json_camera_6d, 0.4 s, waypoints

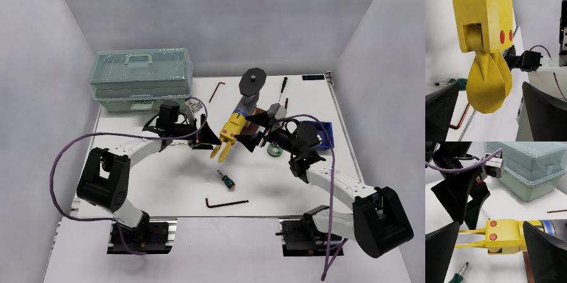R 102 -48 827, -88 -45 17, 48 -75 46, 81. L 6 9 901, 93 6 35, 36 -20 -91, 81. Camera 946, -2 -50 -87
{"right": {"position": [0.102, -0.048, 0.827], "rotation": [0.080, -0.486, -0.870, 0.477, -0.748, 0.462], "gripper": 0.081}, "left": {"position": [0.006, 0.009, 0.901], "rotation": [-0.014, -0.977, 0.213, 0.356, -0.204, -0.912], "gripper": 0.081}}

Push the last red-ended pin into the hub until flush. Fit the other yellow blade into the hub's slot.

{"right": {"position": [0.102, -0.051, 0.823], "rotation": [0.084, -0.472, -0.878, 0.477, -0.754, 0.451], "gripper": 0.081}, "left": {"position": [0.004, 0.020, 0.904], "rotation": [-0.005, -0.963, 0.271, 0.366, -0.254, -0.895], "gripper": 0.081}}
